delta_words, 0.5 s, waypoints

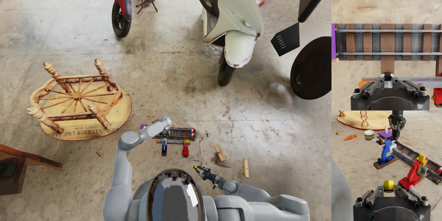R 215 1350 222, -63 57 53, 64 0 77, 22. L -23 1415 487, -2 100 -1, 100 2 -4, 14. Camera 1541, -1 88 47, 100 1 0

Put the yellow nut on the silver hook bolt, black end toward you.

R left 133 down 17 away 65 tipnear 10 cw 29 tipright 11 close 22 L right 0 tipaway 0 close 14
